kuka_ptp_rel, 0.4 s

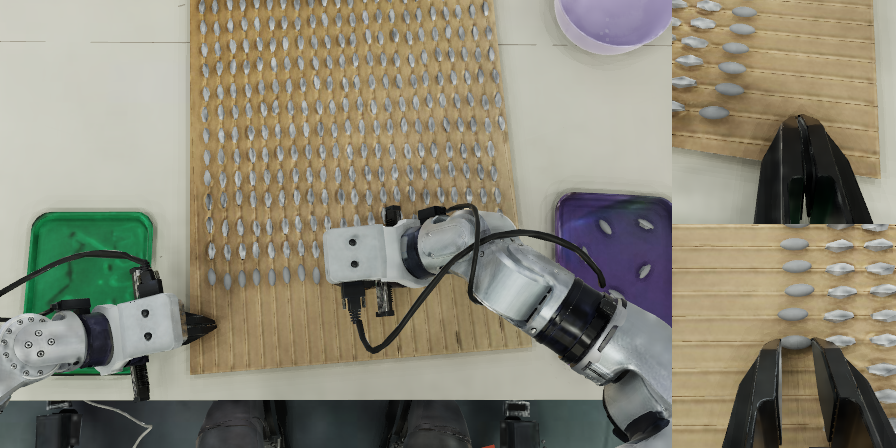R joints -57 -44 59 -4 26 30 48, 255 -1 19, -6 65 -75, 99 10 2, 17. L joints -51 90 -93 -13 -46 -20 -27, 196 137 16, 16 -75 -64, -98 -19 -2, 0. Camera 146 12 721, 22 -1 -98, 2 -100 1

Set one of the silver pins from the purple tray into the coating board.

R: PTP_REL {A1 -0.08, A2 0.42, A3 0.14, A4 0.45, A5 -0.15, A6 -0.11, A7 -0.07}
R: GRIP(10.8)
L: PTP_REL {A1 0.08, A2 0.10, A3 -0.04, A4 -0.14, A5 0.09, A6 -0.04, A7 0.13}
